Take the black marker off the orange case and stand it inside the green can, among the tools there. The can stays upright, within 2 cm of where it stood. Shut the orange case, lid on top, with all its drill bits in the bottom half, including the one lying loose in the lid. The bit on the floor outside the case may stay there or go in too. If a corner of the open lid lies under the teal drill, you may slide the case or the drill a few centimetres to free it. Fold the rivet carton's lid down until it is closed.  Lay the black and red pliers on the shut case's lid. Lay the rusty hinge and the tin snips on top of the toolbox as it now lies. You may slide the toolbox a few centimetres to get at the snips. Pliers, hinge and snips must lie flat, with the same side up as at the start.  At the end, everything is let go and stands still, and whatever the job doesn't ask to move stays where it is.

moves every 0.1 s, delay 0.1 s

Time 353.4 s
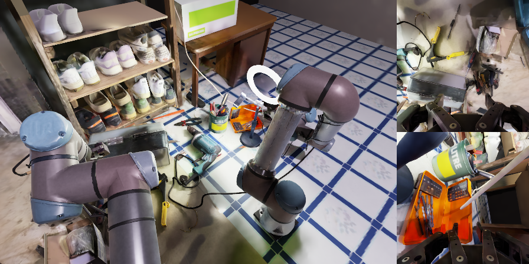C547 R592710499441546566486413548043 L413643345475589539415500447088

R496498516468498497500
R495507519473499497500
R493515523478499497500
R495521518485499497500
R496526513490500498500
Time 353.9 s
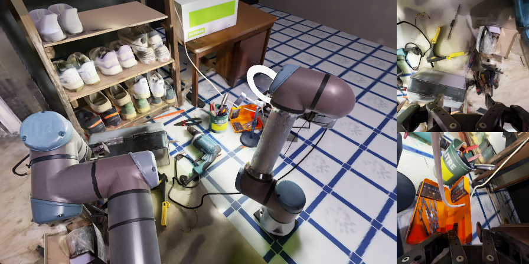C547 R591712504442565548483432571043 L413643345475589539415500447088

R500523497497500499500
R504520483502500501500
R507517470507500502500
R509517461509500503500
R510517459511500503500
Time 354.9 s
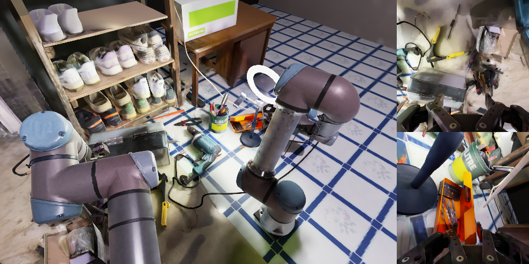C547 R594724489440558555485424563043 L413643345475589539415500447088

R506511482505500501500
R508504485504500501500
R511496485
R513491485
R515487485
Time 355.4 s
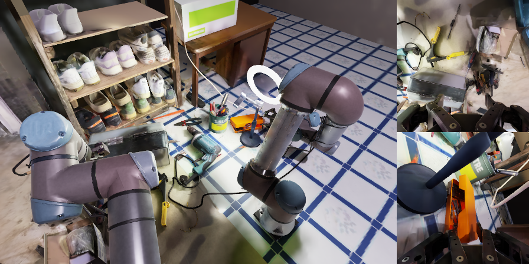C547 R597726484439555557486421560043 L413643345475589539415500447088

R515486485
R512489489
R508492493
R504496496
R502498498
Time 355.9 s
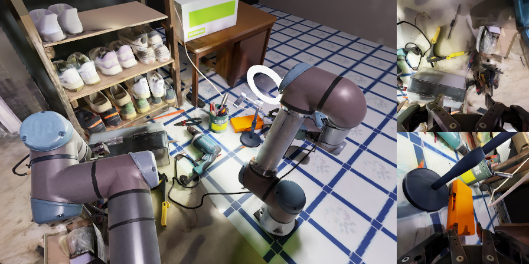C547 R601722481439554558486421560043 L413643345475589539415500447088

hold
hold
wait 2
R503489506500499499500
R506479511500498497500
R505457521501495493500
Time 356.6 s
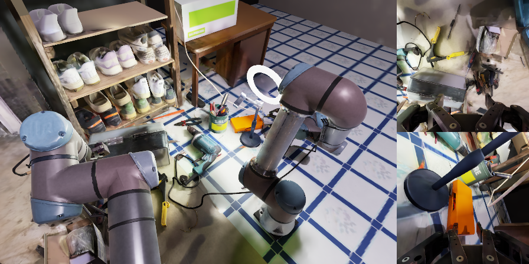C547 R601721481439555557485421560043 L413643345475589539415500447088

R501438528502492489500
R495420534503489486500
R489408537504487483500
R483401538504486482500
R479398538504485481500
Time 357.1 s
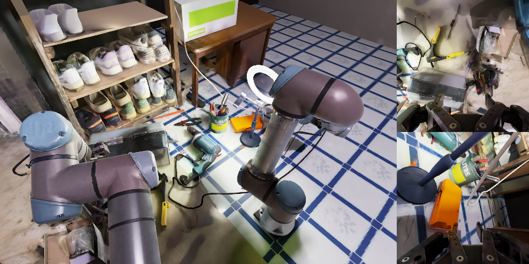C547 R601701490441561553470423555043 L413643345475589539415500447088

R472397538503484481500
R467398537502484480500
R457401535500485480500
R449405533498486479500
R437417527496489479500
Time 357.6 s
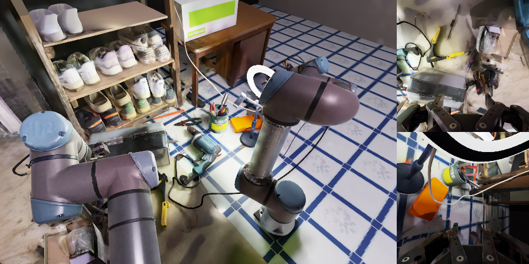C547 R591671501447572545446430547043 L413643345475589539415500447088

R427428523494492479500
R414444518491497478500
R405457516488501477500
R399474514486506475500
R396487513484511474500
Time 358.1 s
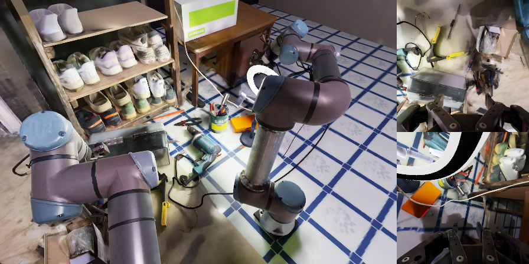C547 R567653508463586535430449550043 L413643345475589539415500447088

R397506508485515474500
R399521505486517475500
R403537498488519477500
R406549494490520479500
R409559489493520481500
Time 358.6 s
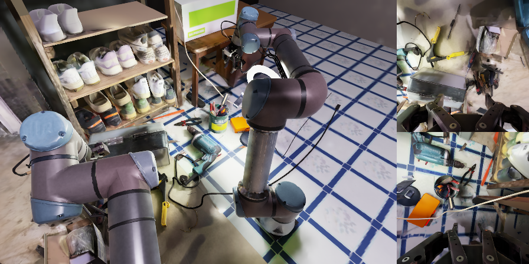C547 R537657509491597524430477567043 L413643345475589539415500447088

R411565486495520483500
R414570483496520484500
R415573481497519485500
R417575480499519486500
R418576479499519486500
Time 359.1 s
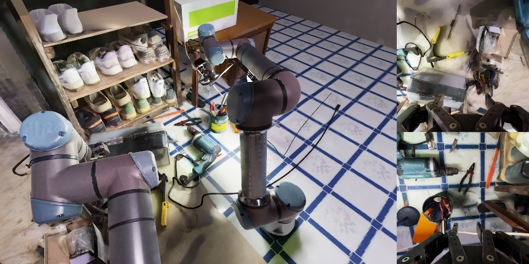C547 R512678504512598518442492581043 L413643345475589539415500447088

R420578478500518487500
R421579477501518487500
R422580477502518487500
R423582477502518487500
R426583478503517488500
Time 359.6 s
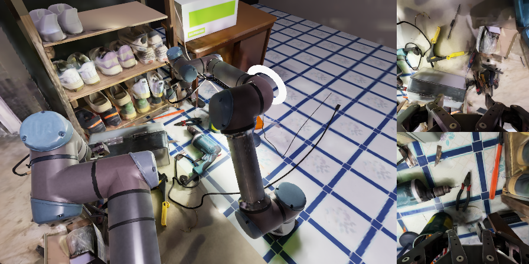C547 R488701498529595514458499591043 L413643345475589539415500447088

R430583479503516488500
R440579482503514489500
R450574484503512490500
R466562489502509493500
R479552492502507495500
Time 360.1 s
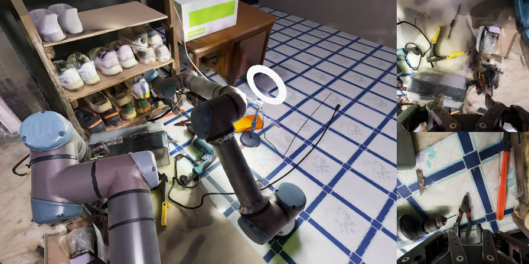C547 R470724492541590511473500596043 L413643345475589539415500447088

R488536495501504497500
R494523498501503498500
R496513499
R498507500
R498504500
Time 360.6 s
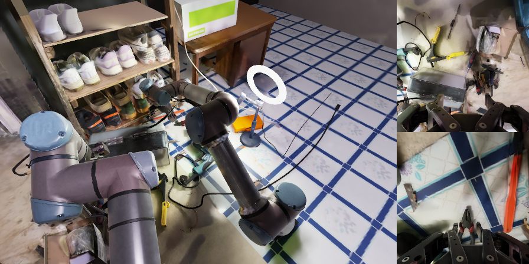C547 R468732491544589510476500597043 L413643345475589539415500447088

R498503500
R499502500
hold
hold
hold
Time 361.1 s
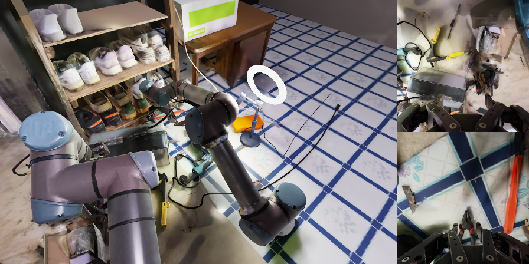C547 R467733491544589511477500597043 L413643345475589539415500447088

hold
R504508501500499500500
R507517502
R510523502
R513525503
R512524503
R511521502
R508515502
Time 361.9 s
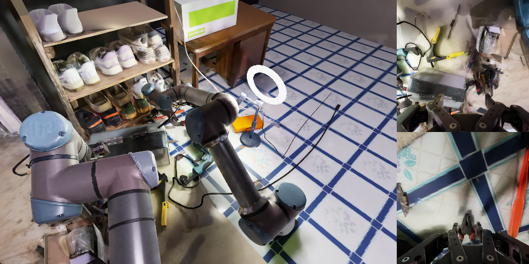C547 R470740492544589511476500597043 L413643345475589539415500447088

R506510501
R504506500
R503503500
R502502500499499500460
R502501500499499500460
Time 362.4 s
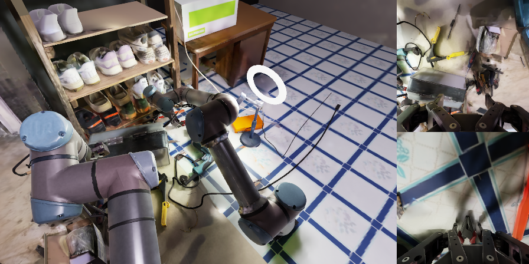C547 R471742492544589511476500597043 L413643345475589539415500447088

R501500500500499500460
hold
R500500500500500500473
R500500500500500500473
R500500500500500500473
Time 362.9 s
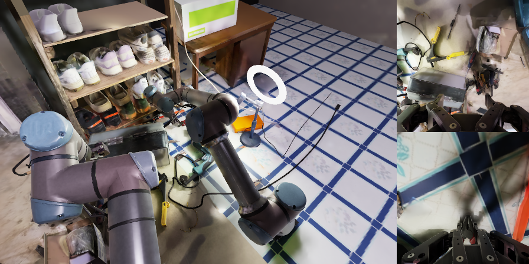C547 R471742492544589511475500597027 L413643345475589539415500447088

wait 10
R499493503
R498486506
R498471507
R498457507
R499454503
R499453501
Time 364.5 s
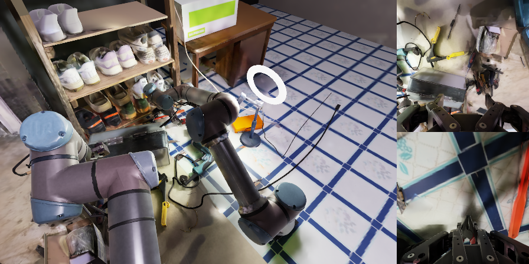C547 R471736494544589511475501597027 L413643345475589539415500447088

R500464499
R500475499
R499484500
R499490500
R499493501
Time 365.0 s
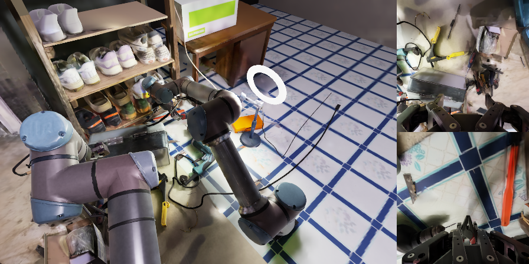C547 R471728493544589511475501597027 L413643345475589539415500447088

R499495501
R499496501
R499497501
hold
hold
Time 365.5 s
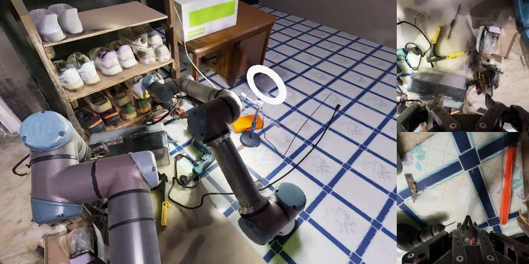C547 R471727494544589511475500597027 L413643345475589539415500447088

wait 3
R502489497499499501490
R504477495497499502490
R509454492492495509490
R514435490488491516490
R519418490482485525490
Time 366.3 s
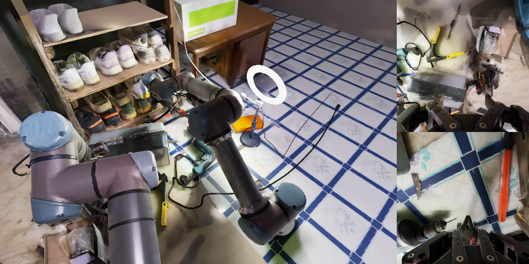C547 R472720493540591509473502596027 L413643345475589539415500447088

R522406489478480533490
R526401489477475539490
R529398489477472543490
R538401488481466543490
R547405488485461542490
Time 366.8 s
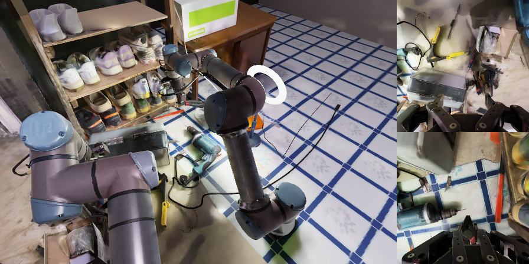C547 R479691490504600491449510585027 L413643345475589539415500447088

R562417486492455536490
R575428485498451530490
R588445485505447522490
R597459485510444515490
R604471491512444511490
